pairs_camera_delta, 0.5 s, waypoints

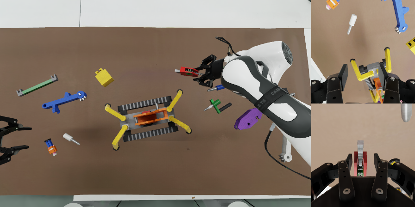R 189 -134 736, -51 2 86, -17 98 -12, 48. L -391 103 478, 32 9 94, 13 -99 5, 53. Camera 748, 0 -11 -99

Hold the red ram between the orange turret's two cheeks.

R: position x=-2 y=-6 z=+4 rotation rx=+0.1 ry=-0.1 rz=+0.8 grip=-1 | L: position x=+0 y=+0 z=+0 rotation rx=+0.1 ry=-0.1 rz=+0.0 grip=-1
